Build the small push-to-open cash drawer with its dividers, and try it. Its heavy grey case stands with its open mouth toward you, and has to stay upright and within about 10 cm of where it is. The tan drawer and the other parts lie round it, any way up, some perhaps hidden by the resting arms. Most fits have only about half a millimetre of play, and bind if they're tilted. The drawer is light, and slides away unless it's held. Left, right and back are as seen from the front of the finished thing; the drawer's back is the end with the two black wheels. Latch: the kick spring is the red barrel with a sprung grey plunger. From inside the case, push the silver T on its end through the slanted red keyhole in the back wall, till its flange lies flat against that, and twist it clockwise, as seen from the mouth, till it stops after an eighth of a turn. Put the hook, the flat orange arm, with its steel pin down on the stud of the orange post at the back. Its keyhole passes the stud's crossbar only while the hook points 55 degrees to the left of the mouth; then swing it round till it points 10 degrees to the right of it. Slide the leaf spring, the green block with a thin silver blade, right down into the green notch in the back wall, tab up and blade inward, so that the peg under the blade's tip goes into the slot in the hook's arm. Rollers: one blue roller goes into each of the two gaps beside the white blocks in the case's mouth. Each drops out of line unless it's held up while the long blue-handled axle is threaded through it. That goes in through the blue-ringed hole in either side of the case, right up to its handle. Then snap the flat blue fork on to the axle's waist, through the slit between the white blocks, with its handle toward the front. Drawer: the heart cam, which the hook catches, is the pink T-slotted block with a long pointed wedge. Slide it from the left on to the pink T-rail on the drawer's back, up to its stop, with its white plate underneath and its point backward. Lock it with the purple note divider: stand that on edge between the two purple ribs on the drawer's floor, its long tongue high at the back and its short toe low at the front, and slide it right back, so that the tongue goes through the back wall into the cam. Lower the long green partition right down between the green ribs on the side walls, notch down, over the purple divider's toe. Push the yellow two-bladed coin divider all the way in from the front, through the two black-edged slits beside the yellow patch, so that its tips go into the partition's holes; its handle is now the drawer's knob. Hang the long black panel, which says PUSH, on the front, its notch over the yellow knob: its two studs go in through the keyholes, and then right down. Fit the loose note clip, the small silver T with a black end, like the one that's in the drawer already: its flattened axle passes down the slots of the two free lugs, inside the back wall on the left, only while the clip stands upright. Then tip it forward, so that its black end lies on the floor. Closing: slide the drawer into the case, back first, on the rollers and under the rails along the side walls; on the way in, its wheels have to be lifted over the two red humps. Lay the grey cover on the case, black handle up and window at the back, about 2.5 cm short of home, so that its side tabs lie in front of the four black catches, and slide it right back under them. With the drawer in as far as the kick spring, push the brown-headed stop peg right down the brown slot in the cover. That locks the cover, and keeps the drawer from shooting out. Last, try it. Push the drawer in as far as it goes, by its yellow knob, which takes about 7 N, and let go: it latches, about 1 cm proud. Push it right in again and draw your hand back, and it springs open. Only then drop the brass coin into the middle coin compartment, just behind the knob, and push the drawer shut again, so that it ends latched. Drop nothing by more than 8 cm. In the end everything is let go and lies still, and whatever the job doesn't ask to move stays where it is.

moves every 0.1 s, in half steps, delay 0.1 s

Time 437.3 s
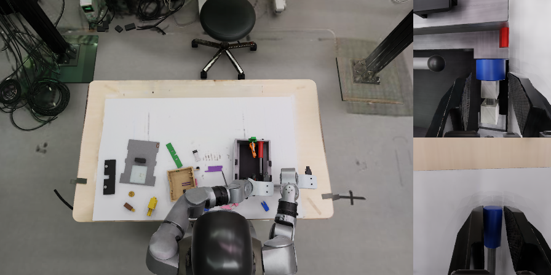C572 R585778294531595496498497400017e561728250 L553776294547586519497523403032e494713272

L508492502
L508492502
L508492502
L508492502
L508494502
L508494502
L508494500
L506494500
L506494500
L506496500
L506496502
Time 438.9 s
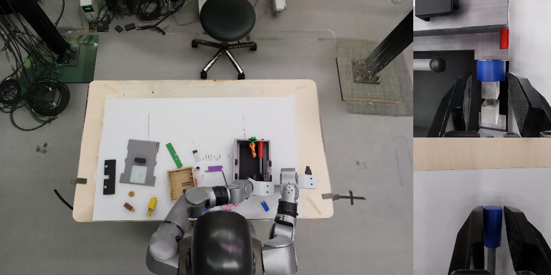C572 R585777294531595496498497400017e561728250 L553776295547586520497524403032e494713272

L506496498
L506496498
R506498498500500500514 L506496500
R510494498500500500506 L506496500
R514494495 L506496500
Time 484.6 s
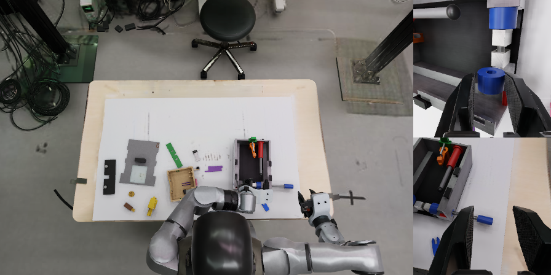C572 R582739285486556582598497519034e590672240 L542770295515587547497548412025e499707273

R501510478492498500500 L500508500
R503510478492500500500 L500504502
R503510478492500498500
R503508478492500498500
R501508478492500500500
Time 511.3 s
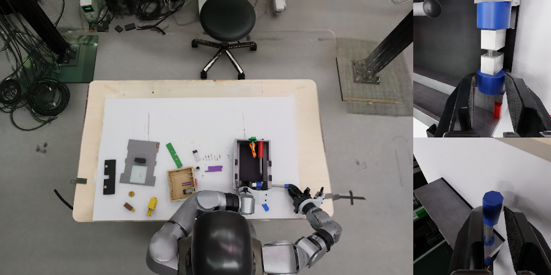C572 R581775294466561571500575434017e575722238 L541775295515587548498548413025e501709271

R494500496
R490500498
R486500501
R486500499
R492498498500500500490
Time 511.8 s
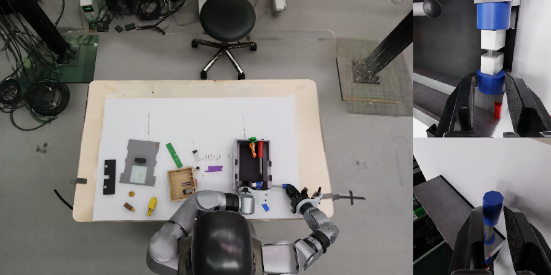C572 R579775294466562571500575434017e572724237 L541775295515587548498548413025e501709271

R490500498
R490500498
R496500498
hold
hold
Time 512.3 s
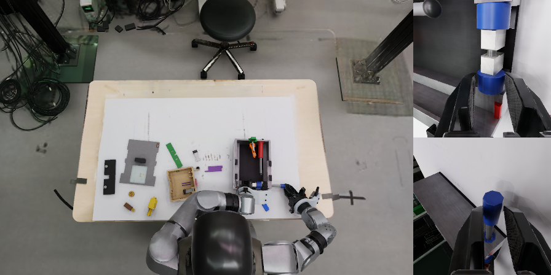C572 R577775295466562571500575434017e571725236 L541775295515587548498548413025e501709271

hold
R494500498
R488500499
R486500501
R480500501
R478500501
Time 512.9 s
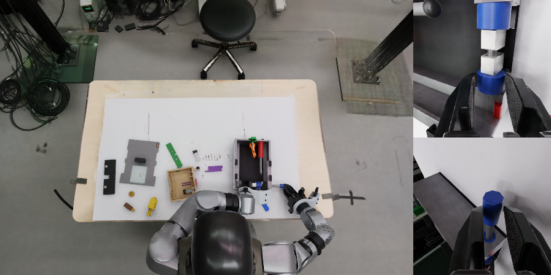C572 R576775295467562571499575434017e569726235 L541775295515587548498548413025e501709271

R482500499
R490498500
R490500500
R492500500
R492500500
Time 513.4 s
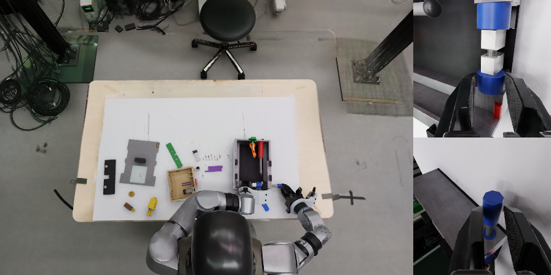C572 R575775295467562571499575434017e567727234 L541775295515587548498549413025e501709271

R492500500
R492500500
R492500500
R492500500
R492500500
R494500500
R494500500
R494500500
R494500500
R494500500
R494500500
R494500500
R494500500
R494500500
R496500500
R496500500
R488500501
R484500501
R484500499
R484500501
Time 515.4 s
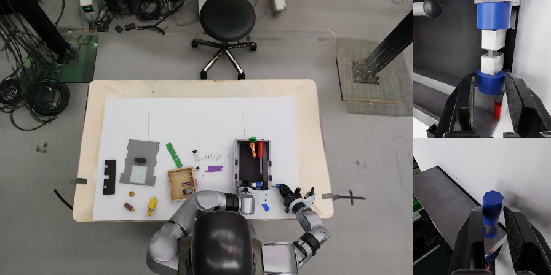C572 R573775295467562571499575434017e566728234 L541775295515587548498549413025e501709271

R478500501
R480500501
R484500501
R490500500
R492500500
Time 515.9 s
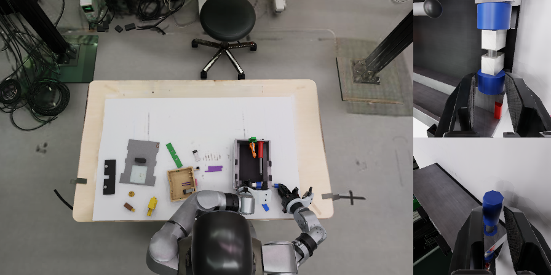C572 R572775295468562571499575434017e564728233 L542775295515587548498549413025e501709271

R492500500
R492500500
R492500500
R492500500
R492500500
R492500500
R494500500
R494500500
R494500500
R494500500
R494500500
R494500500
R494500500
R496500500
R496500500
R496500500
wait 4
R490500500
R486500501
R482500501
R482500501
R482500501
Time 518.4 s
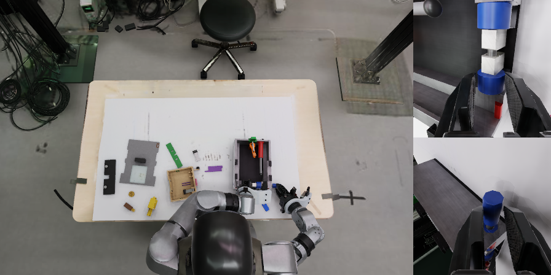C572 R569775295467562571499575434017e562729233 L541775295515587548498549413025e501709271

R486500501
R494500500
hold
hold
hold
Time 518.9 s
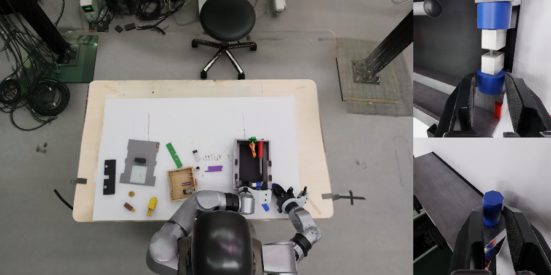C572 R567775295466562571499575434017e560730232 L541775295515587548498549413025e501709271

L498498502500500500514
L496498504500500500506
L496498504
L487500515504496504500
L485500517504496504500
L483500517504496504500
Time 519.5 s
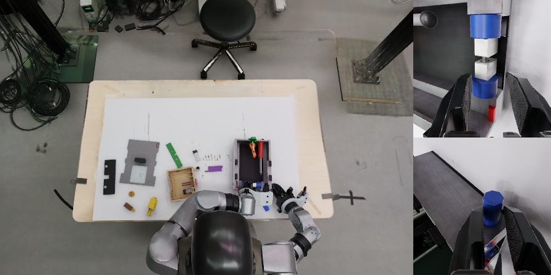C572 R566775295466562571500575434017e560730232 L543775293517587546497547412031e501709271

L485500517504496504500
L485500517504496504500
L485502517504496504500
L485502517504496504500
L485502517504496506500
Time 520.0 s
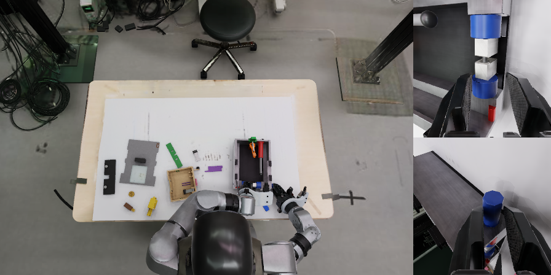C572 R566775295466562571500575434017e560730232 L543775293518587546497547412031e500709271

L483502517504496506500
L483500517504496506500
L483500517504496504500
L483500517504496504500
L483500517504496504500
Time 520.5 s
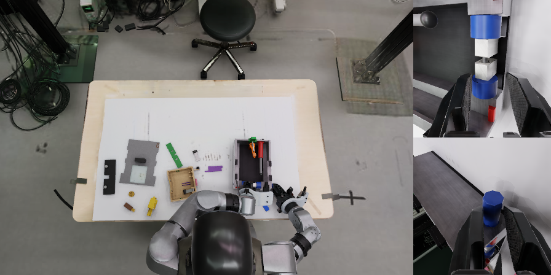C572 R566775295466562571499575434017e560730232 L543775293517587546497547412031e501709271

L485502517504496506500
L485502517504496506500
L483502519504496506500
L483500517504498504500
R494500500 L483500517504498504500
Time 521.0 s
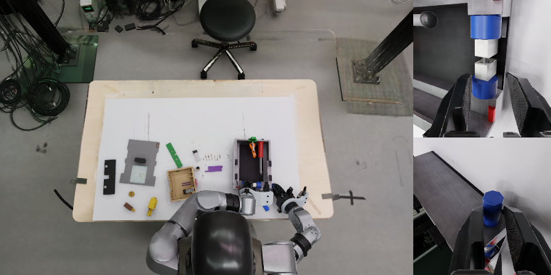C572 R566775295466562571499575434017e560730232 L543775293517588545498546411031e501709271

R488500501 L485500517506498504500
R490500500 L485500517506496504500
R490500500 L485500517506496506500
R490500500 L485502515504496506500
R490500500 L483502515504496506500
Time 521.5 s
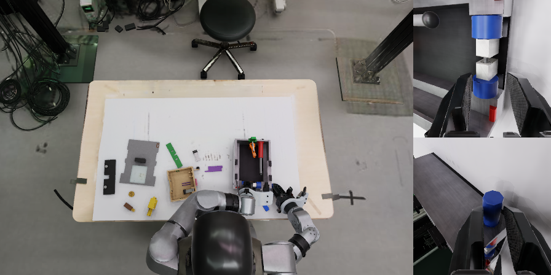C572 R567775295468562572499575434017e559730232 L544775293518587546497547412031e500709271

R490500500 L481502517504496506500
R490500500 L483502517504496504500
R490500500 L483502517504496504500
R490500500 L483502517504496504500
R492500500 L485502515504496504500
R492500500 L485502515504496504500
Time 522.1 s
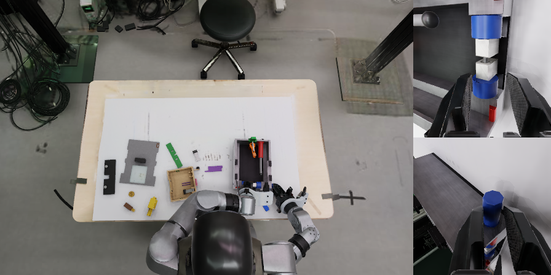C572 R567775295468562572499575434017e559730232 L543775293518587546497547412031e501709271

R492500500 L485502515504496506500
R490500500 L483502515504496506500
R490500500 L483502517504496506500
R492500500 L481502517504496504500
R492500500 L481502517504496504500
R492500500 L483502515504496504500
R492500500 L485502513502496504500
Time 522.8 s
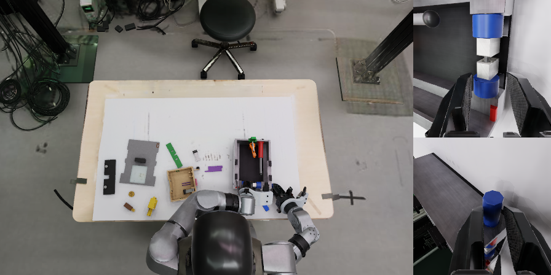C572 R567775295468562572499575434017e559730232 L543775294518587546497547412031e500709271

R496500500500498502514 L485502515502496506500
R500502500500500500506 L485502515502496506500
L483502517504496506500
R518502501500506496500 L483502517504496504500
R518502501500506496500 L483502517506496504500
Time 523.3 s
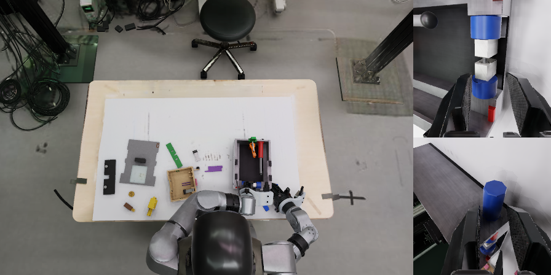C572 R564775295465561571499576435023e558730232 L543775293517587545497546411031e501709271

R518502501500506496500 L483502517504496504500
R518502499498504496500 L483502517504496504500
R518502499498504496500 L485502515504496506500
R518502499498504496500 L485502515504496506500
R518500501500506494500 L485502517504496506500
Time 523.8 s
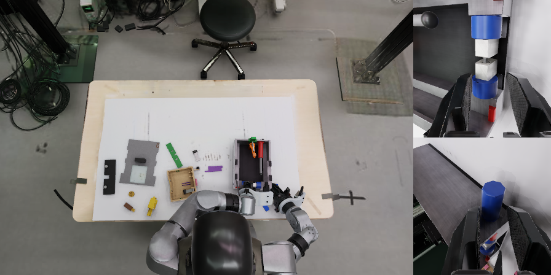C572 R564775295465561571499575434023e558730232 L544775293518587546498547412031e501709271

R518500501500506494500 L481502517504496506500
R520500501500504494500 L481502517504496506500
R520502499498504496500 L483502517504498504500
R518502497498504496500 L481502517504498504500
R516502499500504496500 L483500517504498504500
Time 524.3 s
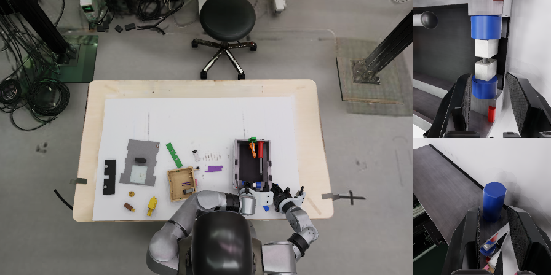C572 R564775295465561571499575434023e558730232 L543775293517587545498546411031e501709271

R518500501500504496500 L485500517504496506500
R518500499500504496500 L485500517504496506500
R518502497498504494500 L483502517504496506500
R518502499498504494500 L483502517504496504500
R518500499500504494500 L483500517504496504500
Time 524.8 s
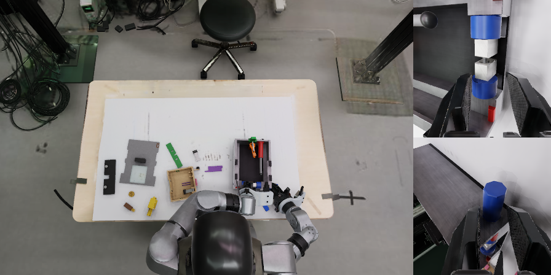C572 R564775295465561571499576435023e558730232 L543775293517587545497546411031e501709271

R518502499500506496500 L483500517506496504500
R518502499500506496500 L485502517504496504500
R518502497498504496500 L483502517504496506500
R518504497498504496500 L483502515504496506500
R518504497498504496500 L485502515504496506500
